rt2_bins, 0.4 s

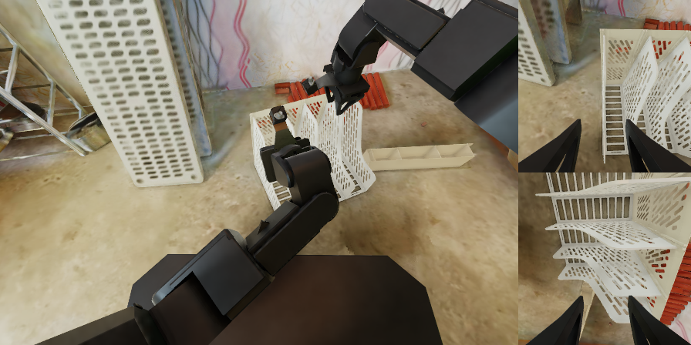R 662 -160 325, 0 -1 -100, 94 34 0, 44. L 519 0 318, 67 24 -70, 34 -94 1, 44. Base. Camera 219 28 771, 48 2 -88, 1 -100 -2

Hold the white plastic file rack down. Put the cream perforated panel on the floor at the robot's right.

0 128 128 128 128 128 128 143 128 128 128 128 128 128 141 143 132 129
